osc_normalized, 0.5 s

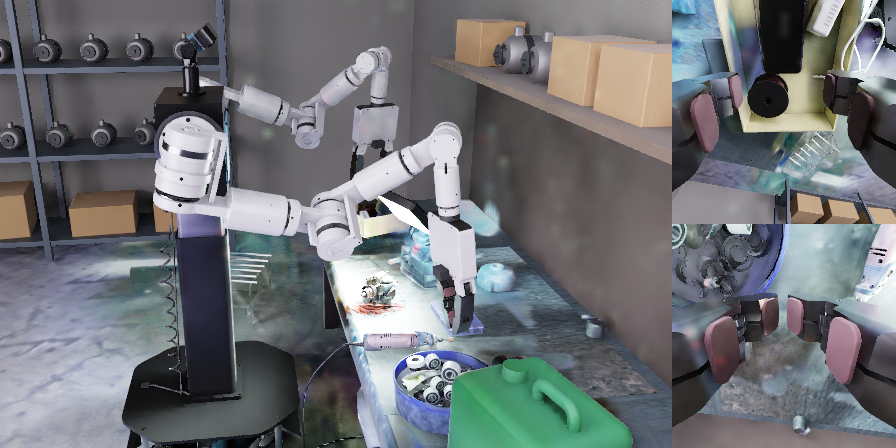R 618 -456 127, 12 -1 -99, -14 99 -3, 22. L 565 422 236, -5 13 -99, -95 -32 0, 102. Camera 134 -1829 914, 13 93 -34, 99 -14 0

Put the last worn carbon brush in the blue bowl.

[0.005, 0.060, 0.003, 0.011, 0.008, -0.029, 0.53, 0.000, 0.000, 0.000, 0.000, 0.000, 0.000, -0.99]
